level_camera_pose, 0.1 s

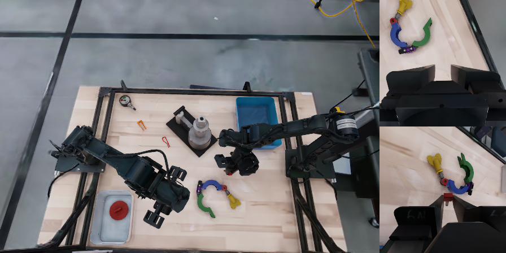R 170 946 233, -28 86 -44, -91 -38 -16, 16. L -42 787 93, 32 93 -17, -43 -2 -90, 22. Camera 1031, 1 91 42, 100 -1 0
R542737308472586456409462484016 L489697273532593483457498410022

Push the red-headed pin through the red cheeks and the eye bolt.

R541737307473580447406467497000 L489697273531593483457498410022
